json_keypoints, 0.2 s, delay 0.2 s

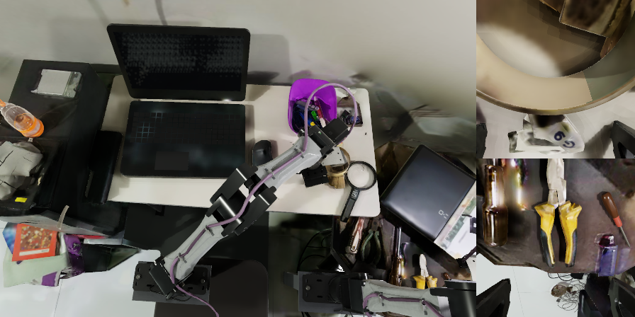R 12 -541 151, 0 1 -100, -1 -100 -1, 72. L 346 -157 128, 5 -18 -98, -96 -27 1, 88. Camera 56 58 1003, 33 1 -94, 6 -100 1
{"right": {"points": [12.0, -542.3, 270.6, 12.7, -495.5, 151.0, 12.1, -587.1, 150.2]}, "left": {"points": [340.2, -134.6, 246.0, 293.7, -171.6, 128.6, 398.0, -141.9, 127.9]}}

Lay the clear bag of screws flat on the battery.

{"right": {"points": [12.0, -542.2, 270.7, 12.7, -495.4, 151.1, 12.1, -587.3, 150.4]}, "left": {"points": [338.0, -141.1, 242.6, 293.8, -178.4, 125.3, 392.8, -146.3, 123.9]}}
